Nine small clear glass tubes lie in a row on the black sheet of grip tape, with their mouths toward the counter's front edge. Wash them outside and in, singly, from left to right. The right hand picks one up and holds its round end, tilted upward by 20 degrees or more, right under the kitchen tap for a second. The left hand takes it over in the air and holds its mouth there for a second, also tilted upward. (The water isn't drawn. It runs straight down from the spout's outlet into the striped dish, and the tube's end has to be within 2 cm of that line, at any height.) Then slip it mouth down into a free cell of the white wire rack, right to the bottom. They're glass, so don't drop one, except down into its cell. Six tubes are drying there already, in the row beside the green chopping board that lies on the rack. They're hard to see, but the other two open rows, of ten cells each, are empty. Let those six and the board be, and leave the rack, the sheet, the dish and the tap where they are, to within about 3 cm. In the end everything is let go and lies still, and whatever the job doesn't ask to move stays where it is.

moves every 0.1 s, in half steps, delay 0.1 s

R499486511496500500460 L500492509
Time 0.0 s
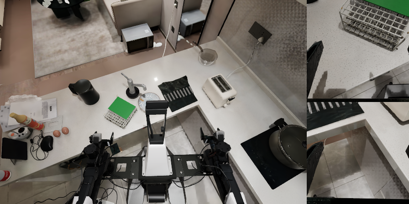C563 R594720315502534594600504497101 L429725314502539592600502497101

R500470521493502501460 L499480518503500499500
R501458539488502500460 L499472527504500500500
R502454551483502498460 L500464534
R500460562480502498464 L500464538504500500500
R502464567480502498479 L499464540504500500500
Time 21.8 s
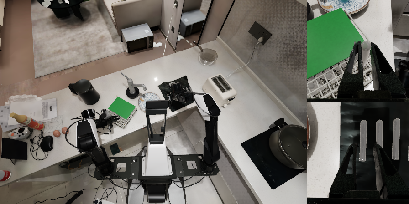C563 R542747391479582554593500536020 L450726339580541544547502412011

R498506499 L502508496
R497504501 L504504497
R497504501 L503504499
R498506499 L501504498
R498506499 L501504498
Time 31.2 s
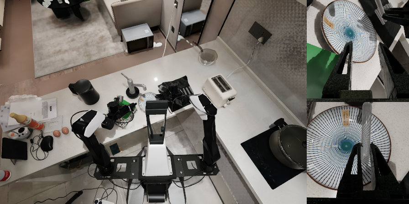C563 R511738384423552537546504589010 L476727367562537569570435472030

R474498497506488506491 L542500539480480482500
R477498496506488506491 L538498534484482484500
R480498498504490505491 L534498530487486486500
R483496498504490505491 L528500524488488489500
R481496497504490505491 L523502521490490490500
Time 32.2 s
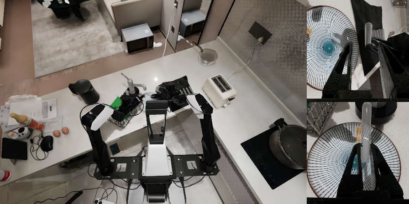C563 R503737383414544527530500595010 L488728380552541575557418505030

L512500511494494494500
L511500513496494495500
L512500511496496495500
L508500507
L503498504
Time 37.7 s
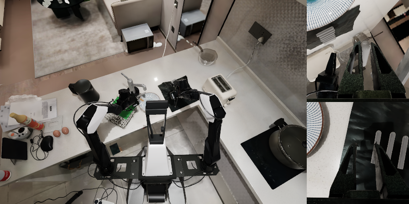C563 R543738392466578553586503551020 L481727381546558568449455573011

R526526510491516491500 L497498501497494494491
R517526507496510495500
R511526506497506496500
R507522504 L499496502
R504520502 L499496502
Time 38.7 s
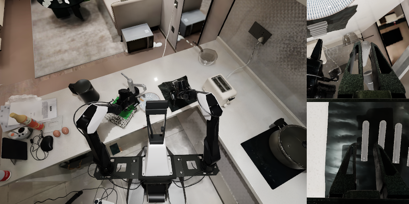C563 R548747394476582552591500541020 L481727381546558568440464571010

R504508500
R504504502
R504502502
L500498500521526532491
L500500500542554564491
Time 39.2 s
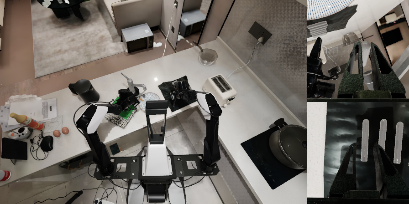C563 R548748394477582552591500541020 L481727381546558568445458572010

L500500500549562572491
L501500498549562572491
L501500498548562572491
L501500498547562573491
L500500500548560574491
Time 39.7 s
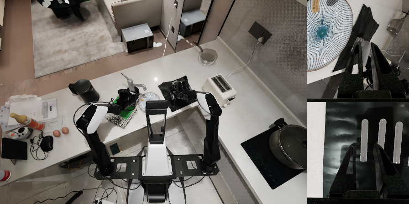C563 R548748394477582552591500541020 L481726382546557568529418549011

L498502499548560572491
L501502498548562572491
L500502500548562574491
L500502500548562574491
L499502497547560573491
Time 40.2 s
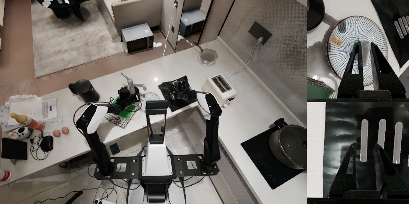C563 R548748394477582552591500541020 L481726382546557568587455479011

L485496481528540540491
L473486467511520508491
L459480455509516500491
L455480448509516500491
L450488445509516500491
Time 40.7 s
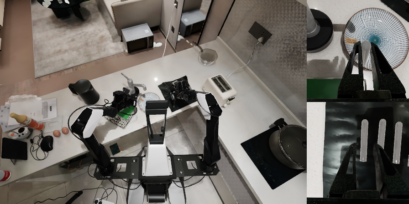C563 R548748394477582552591500541020 L476724375552554566583485447011

L450492445509518500491
L450498445509518500491
L450498445509516500491
L448500444508516502491
L448500444508516502491
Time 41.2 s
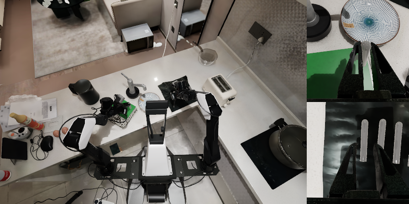C563 R548748394477582552591500541020 L466721361564548560572490431011

L447504446509516500491
L449506447509516500491
L452510451506512501491
L455508457504510502491
L463510464502508501491
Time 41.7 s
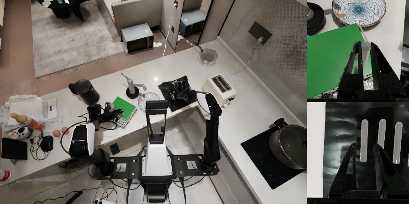C563 R548748394477582552591500541020 L455722348574543552558498419011

L468508471503506499491
L474508477503506499491
L477512483500504500491
L482514488
L487514491496500498491
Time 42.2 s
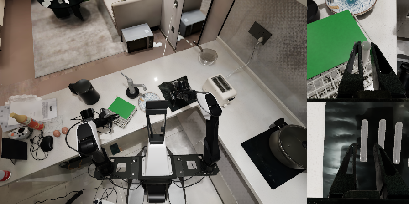C563 R548748394477582552591500541020 L449724340577542548552502415011

L493514496
L496516498
L498516499
L499518497
L501518498
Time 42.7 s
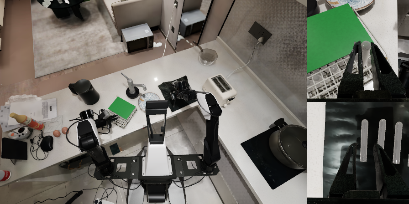C563 R548748394477582552591500541020 L447726340577542548552502415011

L501518498
L501512498
L501508498
L504504497
L504502497
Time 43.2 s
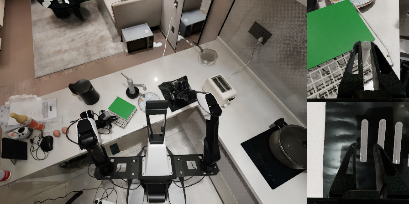C563 R548748394477582552591500541020 L447729340577541548552501415011

L504502497
hold
hold
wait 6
L497504501
L496508503
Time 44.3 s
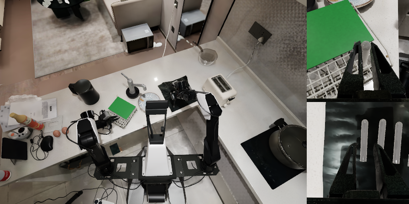C563 R548748394477582552591500541020 L447729340578541548552501415011

L495510504
L496508503
L499510502
L499510502
L500514500
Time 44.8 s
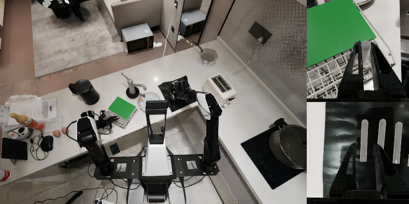C563 R548748394477582552591500541020 L447731340578541548552500415011

L502514501
L502512501
L500506500
hold
hold
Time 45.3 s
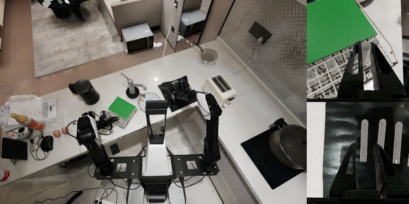C563 R548748394477582552591500541020 L447734340578541548552500415011

hold
R503514495 L500504500
R506528489 L500508500
R509538487 L500512500
R506536489 L500514500
R504532493 L500514500
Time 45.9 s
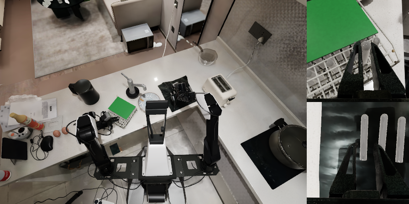C563 R549752393477582553591500540020 L447735340578541548552501415011

R502528496 L500512500
R502524496 L500512500
R501520498 L500512500
R501512498 L500508500
R501512498 L500506500
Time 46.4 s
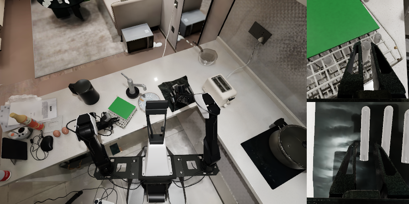C563 R549757392477582552591500540020 L447738340578541548552500415011

R500514500 L500508500
R501518498 L500510500
R501520498 L500512500
R501514498 L500508500
R501508498
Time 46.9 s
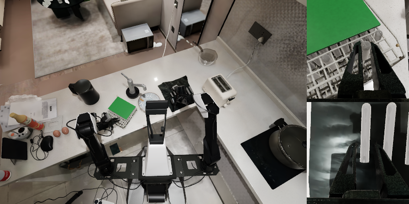C563 R549760392477582552591500540020 L447740340578541548552500415011

hold
hold
hold
R501500498500502500480 L500500500500502500521
R500500500500502500480 L500500500500502500521
R498500499499500502490 L500500500500500500515
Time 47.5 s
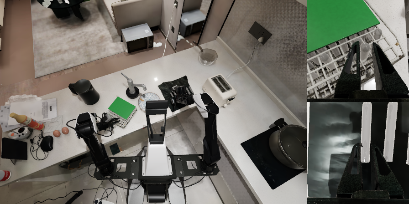C563 R549761392477582552591500540010 L447740340578542547552500414021

R498500499500500500491
R500500500500500500491
hold
hold
R500482500 L500482500
R500464500 L500466500
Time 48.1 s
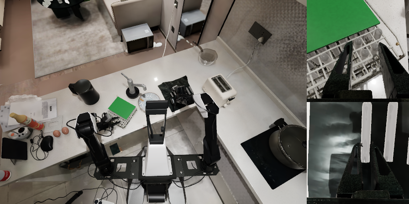C563 R549761392477582552591500540010 L447740340578542547552499414030

R496440498 L502444508501498498500
R494418503505498503491 L507434513500494496500
R468418501511486508491 L522444526492486489500
R450428496513476514491 L537462536485480485500
R433446489514470517491 L548476538487482482500
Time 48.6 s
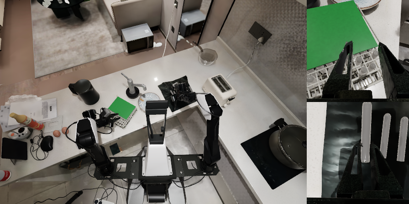C563 R547749391472581552589501546010 L449729344576541551560489420030

R429458489516468516491 L553486533485482481500
R425468487516466516491 L550492534484482480500
R427478483515466518491 L551496532480482478500
R429484484515466518491 L550500534479482480500
R428492481514464517491 L552502535479482480500
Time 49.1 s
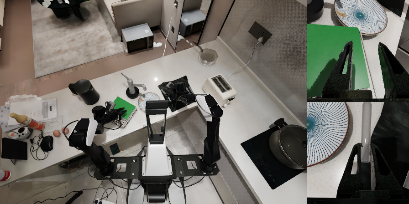C563 R530740389446567551571505570010 L460726354571537560571465439030

R430496482510466515491 L551502537479482480500
R433498484511468513491 L550500538482482479500
R440496488511474513491 L550500538482480479500
R447496489509478512491 L551504537479480480500
R457498490507480508491 L552502538479480480500
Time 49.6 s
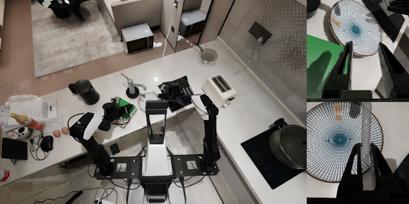C563 R515738385426554540550504587010 L470727364564537568573442463030

R463498493508482507491 L551502539479480480500
R469498494506486506491 L550502538481482481500
R472498494503488506491 L547504535480482482500
R476496494504490505491 L540504531484484484500
R480496496503492504491 L536502526487488486500
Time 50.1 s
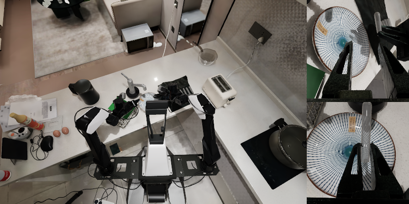C563 R508738384419548532538502593010 L481727374556539573565425489030

R480496496503492504491 L527504522490490490500
R480496496504492505491 L524502518490490492500
R479498493503492504491 L521502516490492492500
R479500493503492504491 L520500513492494493500
R487498495501494503491 L514502512494494494500
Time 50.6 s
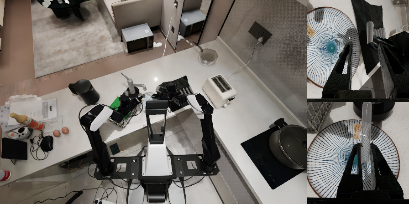C563 R504737383415545529532501595010 L486727379553540575559419502030

R493500496 L513502509496496495500
R496498498 L511504508495496497500
R496498498 L513504509493496496500
R496498498 L512502511494496494500
R496498498 L512502511496494495500
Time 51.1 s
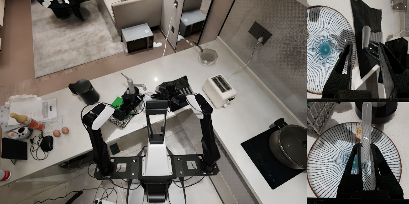C563 R503737383414544527531500595010 L489728382551542575554417509030

R497500496 L509502505
R497500496 L506502501
hold
hold
hold
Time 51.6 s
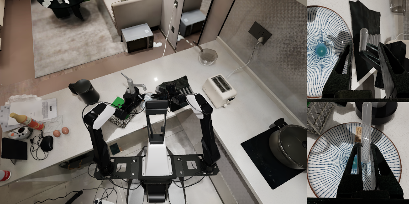C563 R503737383414544527531500595010 L490728383550542576553416511030

hold
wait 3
L503506506
L508508514
L509510516
L508508514
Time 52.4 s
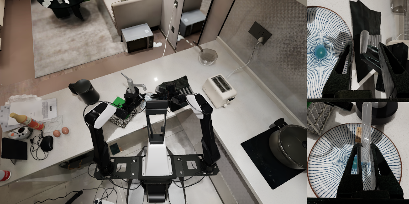C563 R503737383414544527530500595010 L492729384550542576553416512030

L507508513
L508508511
L507506513
L505506512
L505506512
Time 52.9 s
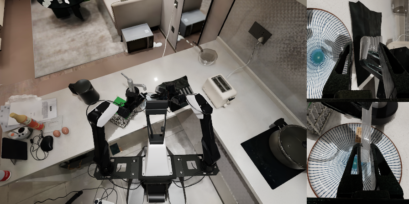C563 R503737383414544527530500595010 L494730387550542576553416512030

L505506512
L502504508
L500502504
L496500503
L496500503
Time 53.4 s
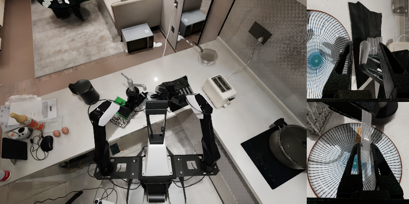C563 R503737383414544527530501595010 L495731389550542576553416512030

hold
hold
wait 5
L500500500500500500471
L500500500500500500471
L500500500500500500484
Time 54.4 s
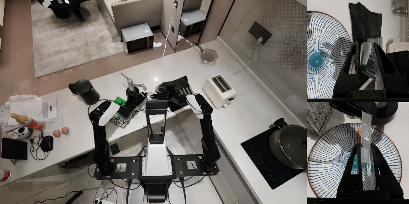C563 R503737383414544527530501595010 L495731389550542576553416512014

L500500500500500500491
L500500500500500500491
L500500500500500500491
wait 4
R500500500500500500514
R500500500500500500513
R500500500500500500510
hold
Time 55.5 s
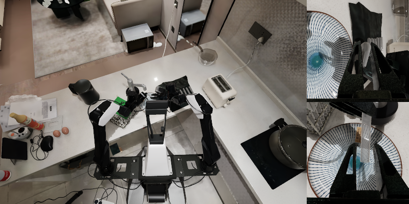C563 R503737383414544527530501595020 L495731389550542576553416512010

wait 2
R514492496
R528484490
R551476494499506497500 L484494491490496497491
R569470499500512496500 L467490485482492495491
R577476510495522493500 L451478480479488493491
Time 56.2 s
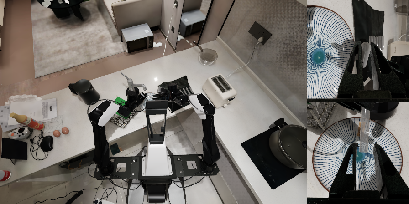C563 R508736380415545527531502595020 L494732387550546574552416517010

R579484518491530488500 L445472479479486493491
R576492523490534485500 L444474477477488492491
R572494526488534484500 L447474476477488492491
R568498526487534486500 L466482486471472470491
R567500527487536486500 L488486498466456450491
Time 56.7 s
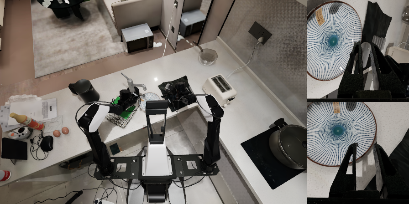C563 R525735384430558541554506584020 L482728382545558568540419543010

R566500529490536485500 L497496501464454444491
R563500530490534485500 L499496502464454444491
R563502530488534484500 L499496502464452444491
R563504530488536484500 L500498500463454446491
R560506528490534485500 L500496500464454444491
